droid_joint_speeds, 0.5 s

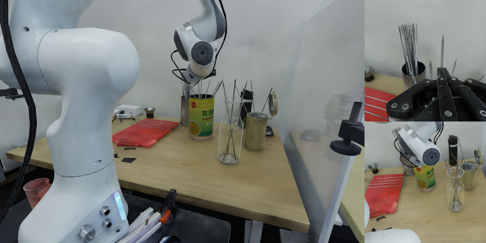R joints 14 6 -19 -132 137 141 29, 668 11 312, 90 36 -26, 37 -93 1, 3. Camera -218 -335 386, 85 43 -31, 45 -89 0

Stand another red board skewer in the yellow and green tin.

[-0.01, 0.02, 0.00, -0.01, 0.02, -0.03, -0.02, 1.00]
